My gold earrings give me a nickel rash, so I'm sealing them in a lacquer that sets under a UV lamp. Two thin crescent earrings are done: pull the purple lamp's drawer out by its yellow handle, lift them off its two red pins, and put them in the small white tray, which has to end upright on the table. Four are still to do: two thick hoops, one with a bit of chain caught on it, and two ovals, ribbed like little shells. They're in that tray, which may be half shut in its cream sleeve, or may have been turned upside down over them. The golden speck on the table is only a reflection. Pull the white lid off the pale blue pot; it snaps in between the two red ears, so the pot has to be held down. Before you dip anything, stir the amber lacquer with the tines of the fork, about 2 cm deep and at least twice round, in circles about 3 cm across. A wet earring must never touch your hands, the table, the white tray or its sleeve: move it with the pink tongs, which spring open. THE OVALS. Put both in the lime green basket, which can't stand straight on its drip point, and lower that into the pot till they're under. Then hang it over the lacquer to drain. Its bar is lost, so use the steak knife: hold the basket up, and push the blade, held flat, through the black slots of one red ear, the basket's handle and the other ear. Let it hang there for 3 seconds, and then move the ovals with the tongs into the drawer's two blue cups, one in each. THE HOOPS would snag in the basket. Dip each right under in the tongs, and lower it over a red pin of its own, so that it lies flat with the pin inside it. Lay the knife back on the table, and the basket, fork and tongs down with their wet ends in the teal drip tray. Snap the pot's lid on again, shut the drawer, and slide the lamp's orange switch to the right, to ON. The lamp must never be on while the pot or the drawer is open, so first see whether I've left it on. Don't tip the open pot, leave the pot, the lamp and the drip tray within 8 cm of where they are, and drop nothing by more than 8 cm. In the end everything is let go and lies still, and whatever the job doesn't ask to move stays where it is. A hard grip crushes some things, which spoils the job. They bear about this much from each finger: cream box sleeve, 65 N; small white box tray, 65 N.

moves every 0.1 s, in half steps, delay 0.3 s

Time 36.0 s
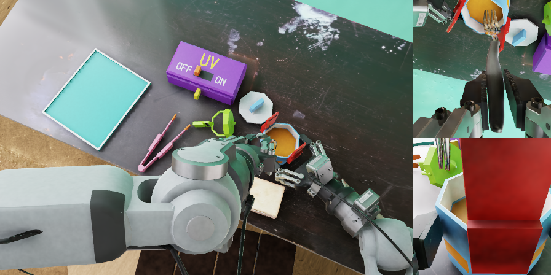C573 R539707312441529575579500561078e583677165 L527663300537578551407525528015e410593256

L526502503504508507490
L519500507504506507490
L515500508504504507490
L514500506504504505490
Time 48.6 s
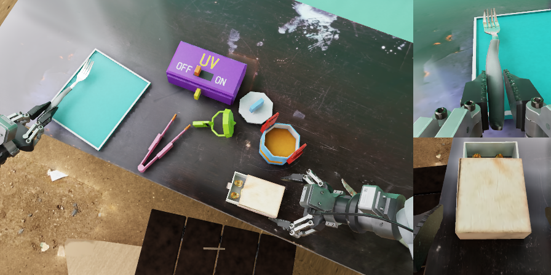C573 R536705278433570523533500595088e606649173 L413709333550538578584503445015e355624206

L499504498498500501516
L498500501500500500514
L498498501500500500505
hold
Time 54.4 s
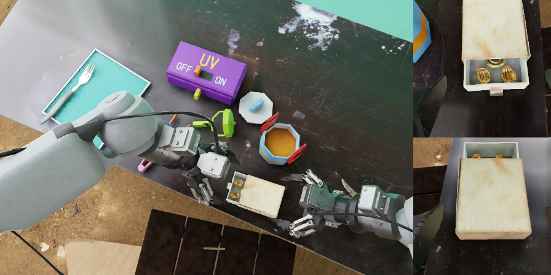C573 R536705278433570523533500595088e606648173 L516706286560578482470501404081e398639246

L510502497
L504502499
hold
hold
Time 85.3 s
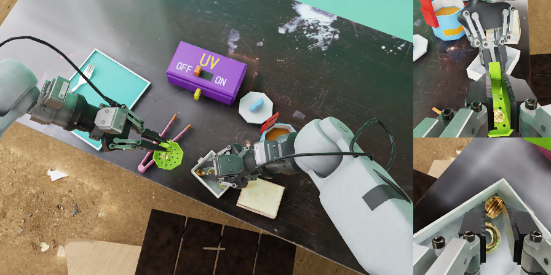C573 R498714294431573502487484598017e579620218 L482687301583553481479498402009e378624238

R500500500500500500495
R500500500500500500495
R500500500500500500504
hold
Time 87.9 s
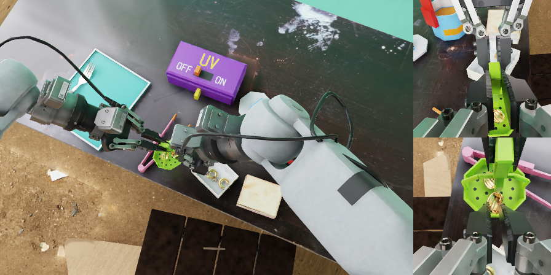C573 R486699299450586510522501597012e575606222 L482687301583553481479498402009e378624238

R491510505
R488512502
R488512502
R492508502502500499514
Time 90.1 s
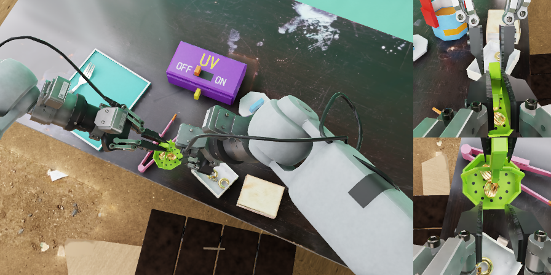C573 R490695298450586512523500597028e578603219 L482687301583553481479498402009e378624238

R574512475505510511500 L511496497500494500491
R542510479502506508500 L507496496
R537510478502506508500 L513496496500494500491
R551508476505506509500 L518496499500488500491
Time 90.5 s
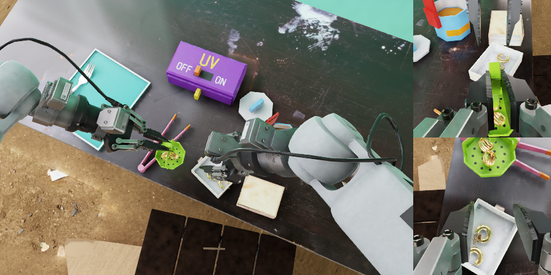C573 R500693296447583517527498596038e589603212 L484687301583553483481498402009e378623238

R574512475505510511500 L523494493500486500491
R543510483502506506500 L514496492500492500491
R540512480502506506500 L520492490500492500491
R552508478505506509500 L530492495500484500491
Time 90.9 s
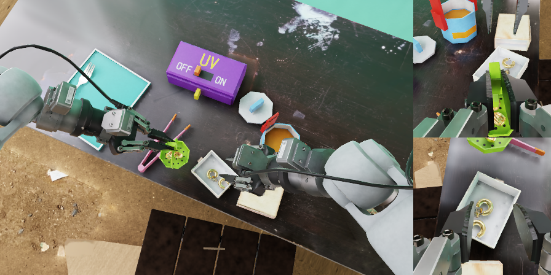C573 R510695292443579522532497595038e599605203 L486686301584553488486499401009e376623237

R578514476505510511500e547534429 L538490488499482498491
R545512482502506506500e528528456 L523494487499490498491
R536508481500506508500 L521494487500490500491
R546502480505506511500 L526492496500482500491
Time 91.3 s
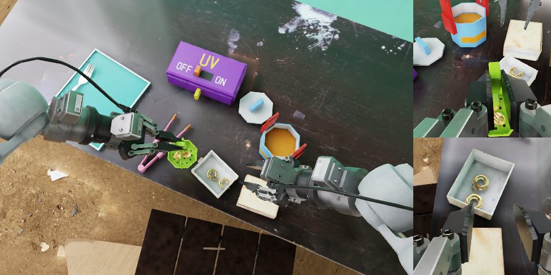C573 R523696289439574528537495593038e607608193 L491684301584554498498499400009e373622234

R578512476505512511500 L538490486500482500492
R547512484502508506500 L525494486500490500492
R540510481502506506500 L523492487500490500492
R552508480505506509500 L526492496500482500492
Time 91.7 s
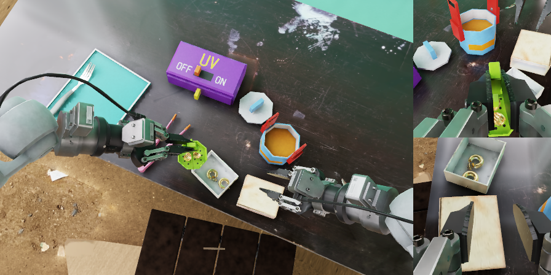C573 R533697285436569534542495590038e613612183 L497683300584554507509499400008e371622232

R578514474505512511500e522526435 L538490486499482498492
R550512485502508508500e512522459 L525494486499492498492
R546510486502506508500 L524496489500492500492
R554504486505508509500 L528494496500484500492
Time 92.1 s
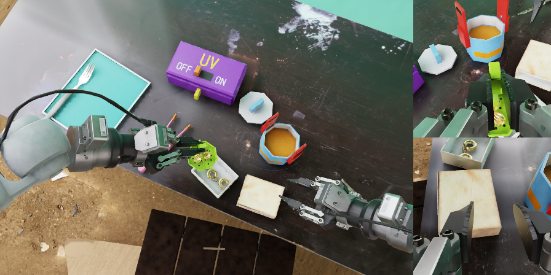C573 R543699282434564539547495588038e616614174 L502682299583553517520499402008e370623230

R581514477505512509500 L542488485500482500492
R554512484502508506500 L528492483500490500492
R550510485502508506500 L529492485499492498492
R557506483505508509500 L530494495500484500492
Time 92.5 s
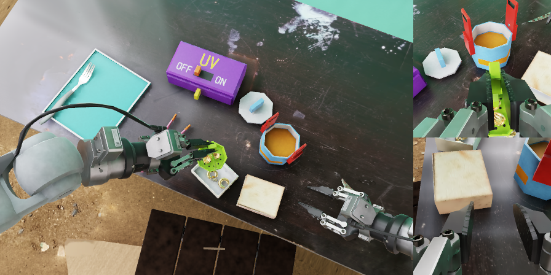C573 R553700278432558544551495586038e619617166 L506681299580554526531499405008e370624230

R582516475505512511500e506522456 L540490486500482500492
R554514486502508506500e502520472 L530492482499492498492
R550512487502508506500 L529494485499492498492
R558504484505508509500 L530494495500482500492
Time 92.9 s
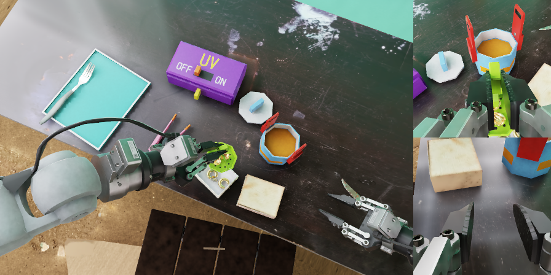C573 R564701275431553549556495583038e620618160 L512679299577554535541500409008e372626232

R582516475505512509500 L543488485500482500492
R558514484502508506500 L529492485499492498492
R552512484502508506500 L522494489499494498492
R560506484505508509500 L518496497500488500492
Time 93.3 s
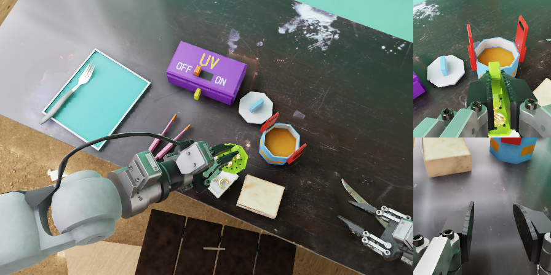C573 R574702272430547554560497580038e620621155 L517678298573553543551500414008e375628234

R573516478504510507500 L528492489500490500492
R558514484501508504500e497518484 L522496489
R544508487501506504500e498518486 L513498494500498500492
R541504490504508505500 L506498498500496500492e507490510
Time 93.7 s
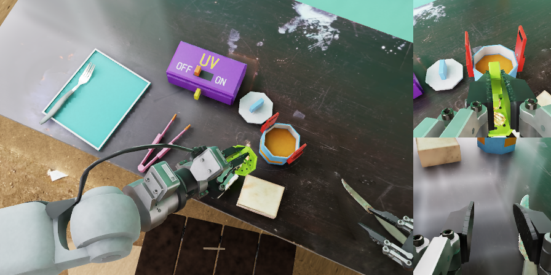C573 R584704269430541559564498577038e620623153 L521677297569553549558500418008e380631237

R540508488502506506500 L507498496e508486512
R534508488501504504500 L507498496500498500492
R527506494 L505500496
R519504494501504502500 L506498494
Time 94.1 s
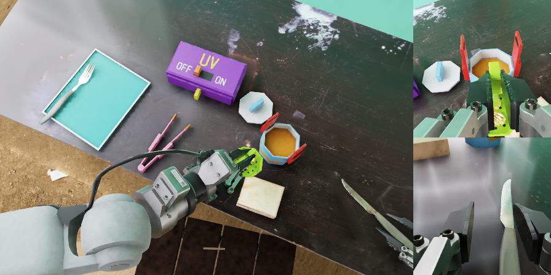C573 R593705266431537563567499574038e620626151 L523676296568553551560499420008e382632239

R518504497 L505500496
R517504495501502502500 L505500496500498500491
R517504495 L506500498e507488508
R517504495501502502500 L507498496e505486509
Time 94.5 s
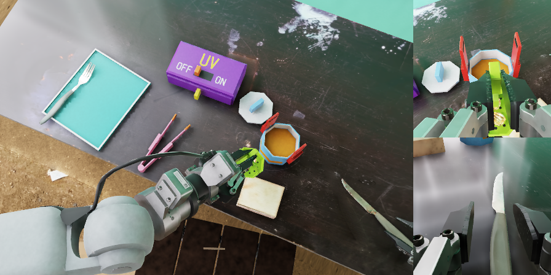C573 R597706265432535565569500572038e620627151 L524676296567553551561499421008e383631240

R511502497e498512492
R506502498e498510492
hold
hold
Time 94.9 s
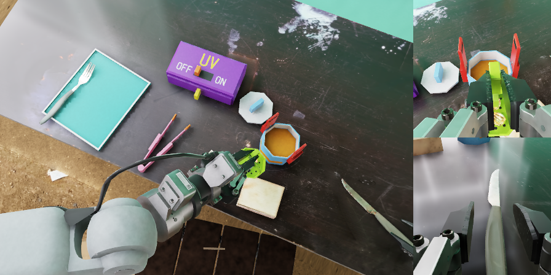C573 R600706264432534565570500572038e619628151 L525676296567553552562499421008e384629241

R503502497
R503502497
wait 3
R502518499 L509502508
R502534499 L515502514
R498536501 L527502527
R498528501 L536504535500498500491
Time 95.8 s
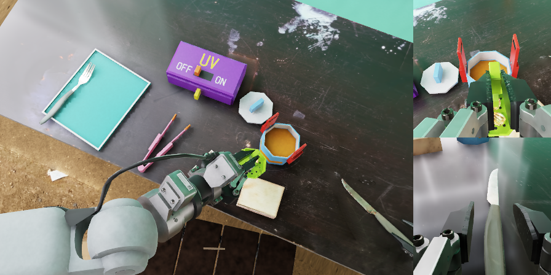C573 R601706264433534566570500572038e619629150 L525676296567553552561499421008e385630242

R500524500 L541502540
R498524501 L540502542
R498516499e495518497 L540500542
R498506499e497514490 L540500542
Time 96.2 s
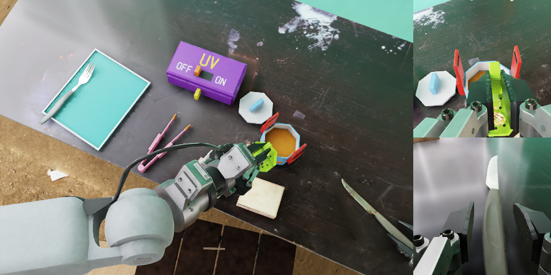C573 R601712264433534566570500572038e618633153 L532677300567553552562499421009e391631245

R498500501501502502463 L536504537
R498500501500502500463 L531508534
R498502501500500500474 L517522522e524496509
R498500501500500500483 L503532511e510500505
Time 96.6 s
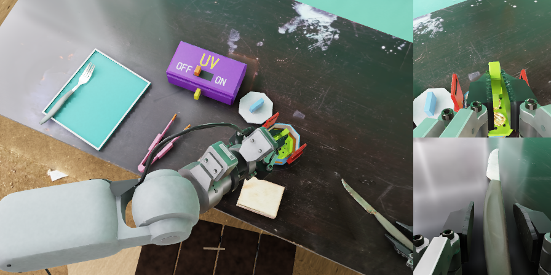C573 R601714264433534566570500571033e617635153 L540677307567553552562499421009e399632249

R499500502500500500483 L495546504
R498500501500500500483 L498548501
L498554499
L498552501
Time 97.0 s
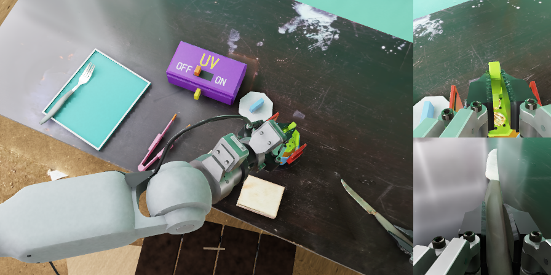C573 R601715264433533566570500571018e617636153 L543681310567553552562499422009e404632251

L496544501
L498534501
Re498510494 L498518501
Re498510494 L498508501
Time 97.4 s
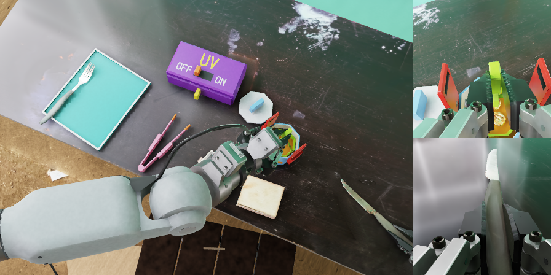C573 R601715264433533566570500571018e617636153 L543690310567553552562499422009e404635251

hold
hold
L499496502
L499488502
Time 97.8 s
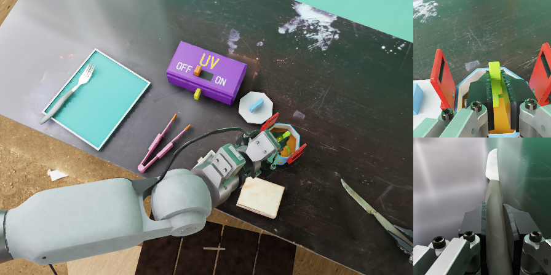C573 R601715264433534566570500571018e617636152 L543693310567553552562499422009e405636250

L499476502e497504497
L499468502e495502497
L499476502
L498484501
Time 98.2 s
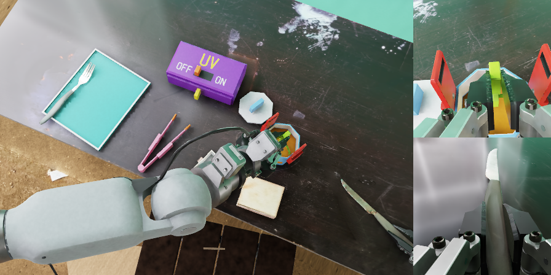C573 R601715264433534566570500571018e617636152 L543692310567553552562499421009e405636250

L496484501
L497480503
L497482503
L497482503
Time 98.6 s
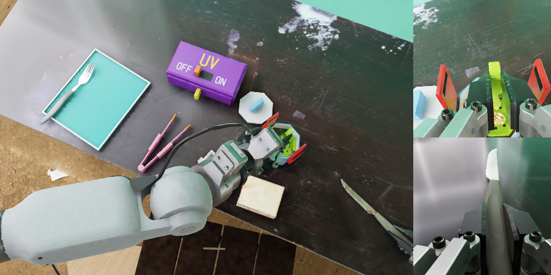C573 R601715264433534566570500571018e617637152 L544688310567553552562499421009e404636250

Re496510495 L497482503
Re496512495 L497486503
L499492502
L497498503
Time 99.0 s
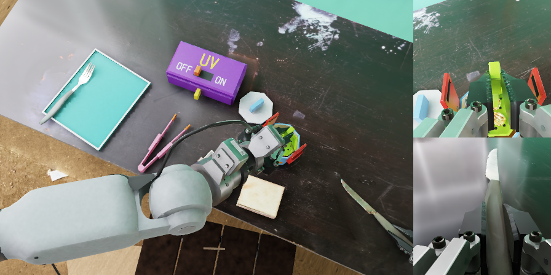C573 R600715264433534566570500571018e617637152 L544685310567553552562499421009e404635250

L497498503
L497498503
L497498503
L497498503
hold
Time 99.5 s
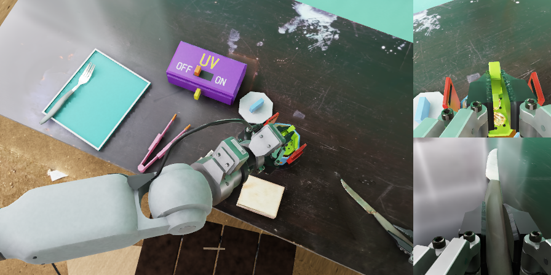C573 R600715264433533566570500571018e616638151 L544684310567553552562499421009e404635251

hold
hold
hold
R496474501
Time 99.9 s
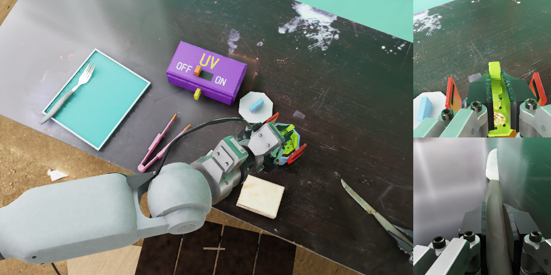C573 R600715264433534566570500571018e617637150 L543684310567553552562499422009e404635251

R492448500
R466426506504502499490
R438424510506504498490
R411426508506502498490
R406428508506502498490
R409428505506502498490
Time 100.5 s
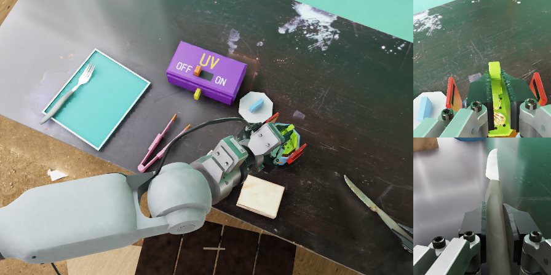C573 R598706264435534568572499569018e619631145 L543684310567553552562499422009e404635251

R409428505506502500490
R436450509e499492477
R463476509e498506492
R486494510
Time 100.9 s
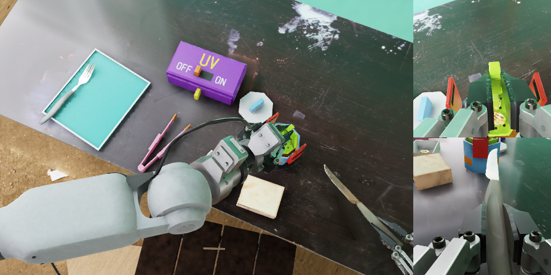C573 R582693266438533571575496566018e620624136 L543684310567553552562499422009e404635250

R486496508
R486494510
R486492510
R488490510
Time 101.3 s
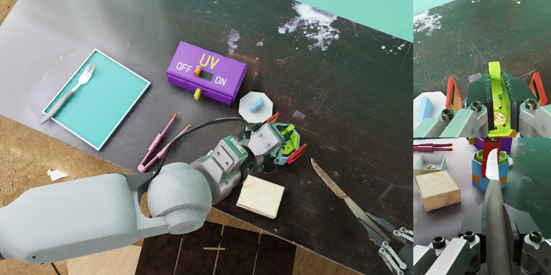C573 R575689268438532572574495567018e620623134 L543684310567553552562499422009e404635250

R494492506
R497494503
R499496502
R499496502
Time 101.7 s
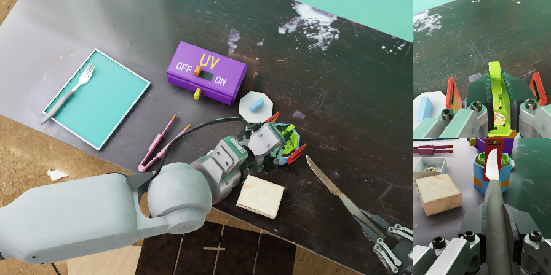C573 R573688269438532571574496567018e620624135 L543684310567553552562499422009e404635250

R501496502
R501496502
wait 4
R497500503501502498490
R495502506
R493502504502502499490
R495504506
R490504503
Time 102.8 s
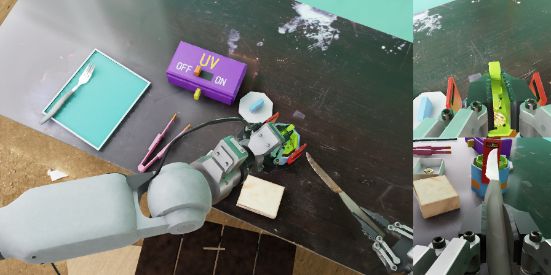C573 R572687270439532572575494566018e620624135 L543684310567553552562499422009e404635250

R490504503
R493504504
R494504506
R494502506
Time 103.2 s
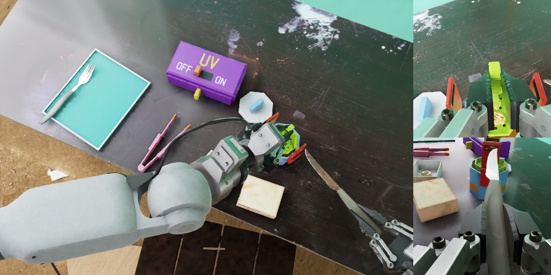C573 R572687272440531573576493565018e620624136 L543684310567553552562499422009e404635251

R494502508
R494502508
R493502511
R496502507
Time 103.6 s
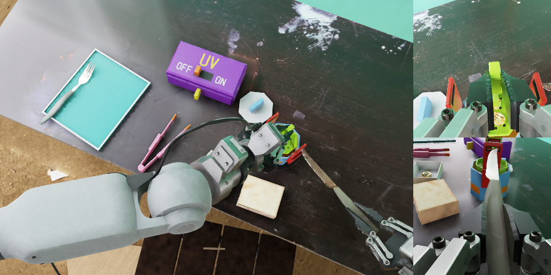C573 R570688273439532573575494565018e620625137 L543684310567553552562499422009e404635251

hold
R504502501
R504502501
hold
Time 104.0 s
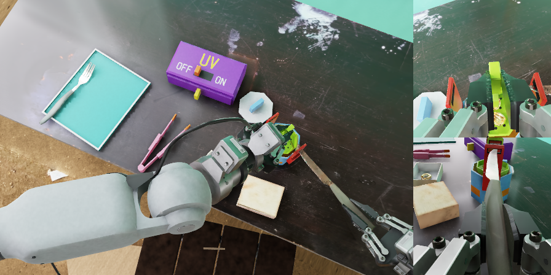C573 R568688274439531573575494566018e620626138 L543684310567553552562499422009e404635251

hold
hold
hold
R492500509
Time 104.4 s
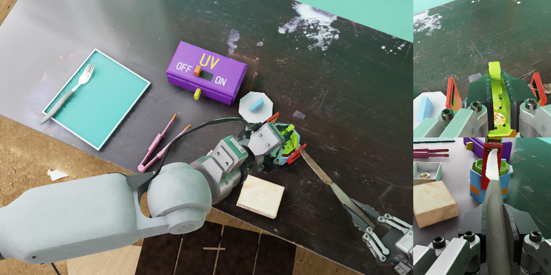C573 R569688274439532573575494565018e620626138 L543684310567553552562499422009e404635251

R485502519
R480500525
R484500522
R492500515
R495500510
R496500507
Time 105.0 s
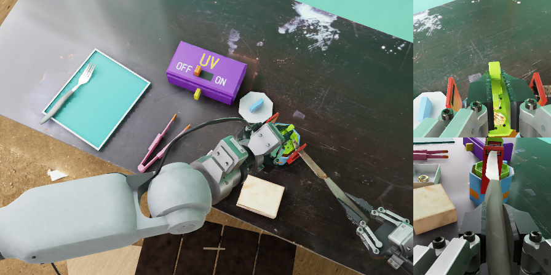C573 R566688278439532573575494565018e620628141 L543684310567553552562499422009e404635251

R494500508
R494500508
R494500508
R496500507
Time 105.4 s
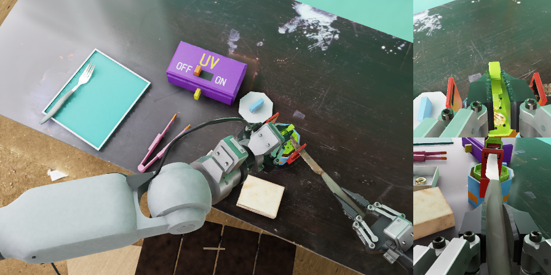C573 R565688280439532573575494565018e619629142 L543684310567553552562499422009e404635251

R494500508
R493500511
R494500508
R497500505
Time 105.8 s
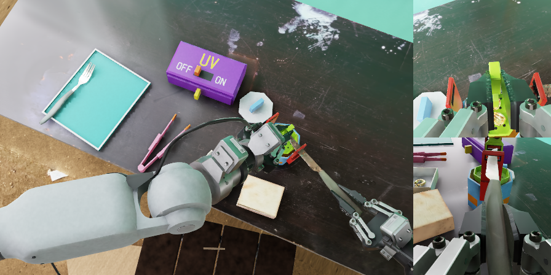C573 R564688281439532573575494565018e619630144 L543684310567553552562499422009e404635251

hold
hold
hold
hold
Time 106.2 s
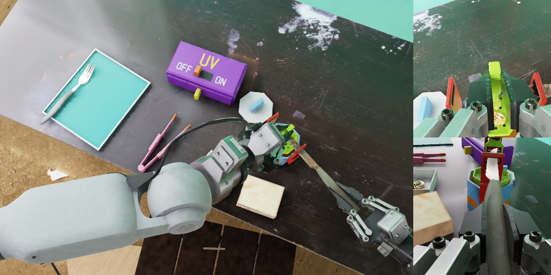C573 R563688283439532573575494565018e619630145 L543684310567553552562499422009e404635251

R492500509
R485500519
R478498523
R482498522
R490498516
R495500510
R496500507
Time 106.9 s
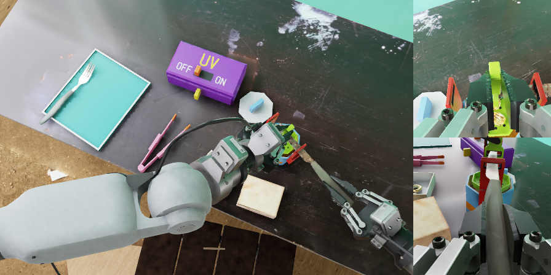C573 R560688286439532573575494565018e618632148 L543684310567553552562499422009e404635251

R494500506
R494500506
R494500508
R494500508
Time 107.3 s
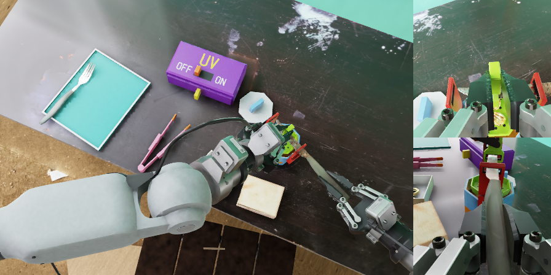C573 R558688288439532573575494565018e618633150 L543684310567553552562499422009e404635251

R494500508
R493500511
R491500511
R492500509
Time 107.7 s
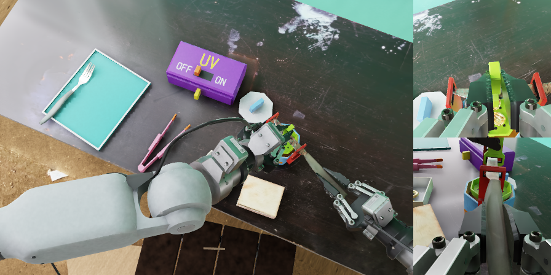C573 R557688290439532573575494565018e618634151 L543684310567553552562499422009e404635251

R497500503
hold
hold
hold
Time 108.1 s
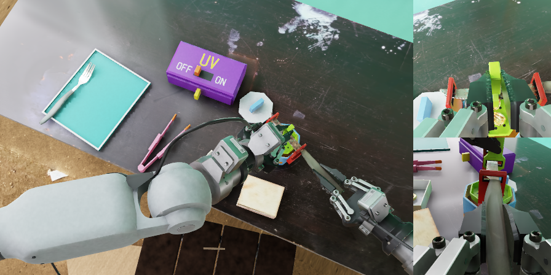C573 R555688292439532573575494565018e617635152 L543684310567553552562499422009e404635251

R502500499502500499519
R502500499502500499519
R500502500500500500517
R500502500500500500506
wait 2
